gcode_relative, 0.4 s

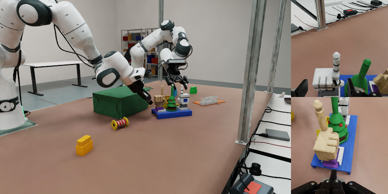R 498 7 94, 27 59 -76, 88 -46 -5, 0. L 582 210 148, 63 -50 -60, -61 -79 2, 72. Camera 1120 -907 397, -57 79 -24, 81 58 0

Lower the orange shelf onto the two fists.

T1 G91 G1 X-1.5 Y-28.5 Z4.2 A-5.0 B10.6 C-11.6 S0.4
T2 G91 G1 X-0.5 Y35.5 Z4.7 A-1.3 B8.3 C9.0 S54.4
